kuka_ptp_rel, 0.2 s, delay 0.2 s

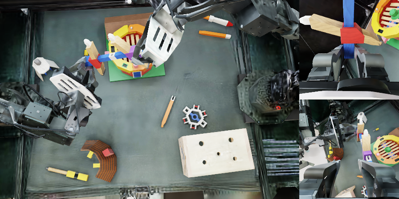R joints -8 2 -34 8 86 23, 20 -16 429, -7 58 -81, 87 -36 -33, 36. L joints -23 2 18 61 100 127, 67 134 271, 92 -3 -38, -36 -43 -83, 17. Camera -191 -26 901, 23 -2 -97, -5 -100 0

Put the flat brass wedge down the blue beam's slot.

R: PTP_REL {A1 0.53, A2 -3.58, A3 5.32, A4 -0.79, A5 1.59, A6 -1.94}
R: GRIP(35.7)
L: PTP_REL {A1 2.49, A2 3.49, A3 -1.02, A4 1.80, A5 0.87, A6 2.22}
L: GRIP(0.0)
